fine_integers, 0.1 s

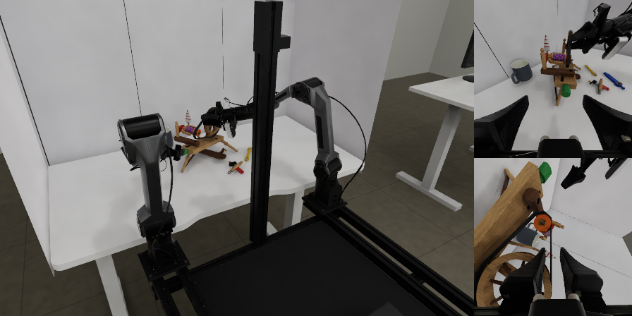R 417 -16 186, 47 86 -19, -23 33 92, 24. L 328 165 140, 65 -64 -41, -71 -71 -1, 100. Camera -711 420 705, 77 -40 -50, -46 -89 0
41745,-1612,18578,1372,20804,15583,2399,32788,16528,14044,21625,-9005,14013,9976

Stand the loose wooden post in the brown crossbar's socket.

41632,-2062,18704,1366,20800,15584,2522,32788,16529,14044,21623,-8997,14020,9980
